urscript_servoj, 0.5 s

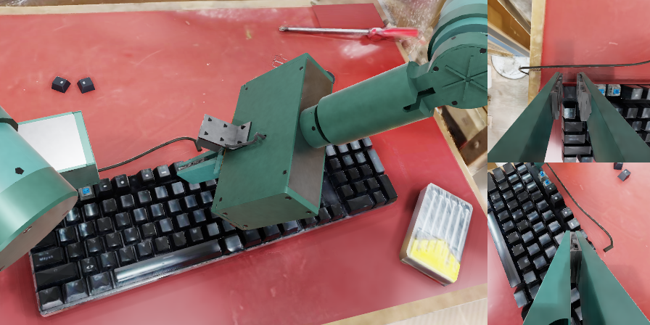R joints -65 94 55 -72 22 60 -18, 392 57 54, 24 52 -82, 91 -41 0, 0. L joints 64 91 -51 -85 -3 95 -61, 399 232 38, 28 0 -96, 13 -99 4, 17. Camera 169 145 509, 43 -28 -86, -23 -95 19
servoj([-1.1431, 1.6399, 0.9549, -1.2550, 0.3784, 1.0474, -0.3150]) # right
rq_move(255) # right
servoj([1.1171, 1.5831, -0.8967, -1.4850, -0.0556, 1.6625, -1.0653]) # left
rq_move(199) # left

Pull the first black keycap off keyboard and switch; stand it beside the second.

servoj([-1.1385, 1.6426, 0.9551, -1.2471, 0.3819, 1.0515, -0.3150]) # right
rq_move(169) # right
servoj([1.0918, 1.5860, -0.9058, -1.5497, -0.0693, 1.7496, -1.0533]) # left
rq_move(242) # left
